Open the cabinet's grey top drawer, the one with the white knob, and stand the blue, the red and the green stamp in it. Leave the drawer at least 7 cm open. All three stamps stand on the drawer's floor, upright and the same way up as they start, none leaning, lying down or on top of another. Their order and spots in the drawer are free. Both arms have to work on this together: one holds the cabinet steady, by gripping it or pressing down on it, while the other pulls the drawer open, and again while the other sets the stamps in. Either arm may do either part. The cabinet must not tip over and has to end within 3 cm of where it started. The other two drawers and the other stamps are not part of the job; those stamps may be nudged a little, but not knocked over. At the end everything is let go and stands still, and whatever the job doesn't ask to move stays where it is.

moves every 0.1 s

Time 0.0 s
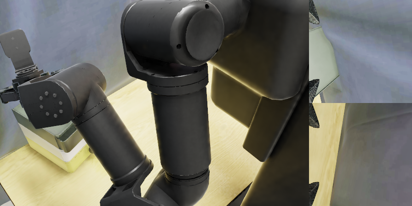C550 R546685470438559553564499576094e644612384 L422653397464559572589499545095e508641313

R489499494500496500460 L504504499500499499460
R478497489500491500460 L507507497500498497460
R459492481500484501460e513513541 L513512495500496495462
R447490475500479500460e510521553 L516515494500495494477
R438488471501475500460 L521520493500494491493
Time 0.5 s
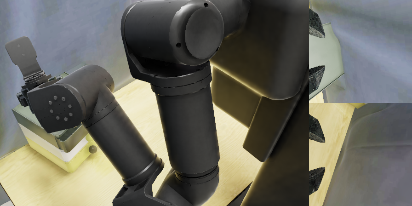C550 R530684461429561535544500590042e646618398 L427658395464562570586493551054e515641313

R433485470501474502460 L524523491500493490500e527497501
R431485471501474502464 L527526490502492489500e536494502
R432485472502474501478 L528528487503490489500
R431484473502474502492 L527528487503490489500
R431484473502474502500 L526528483503490489500
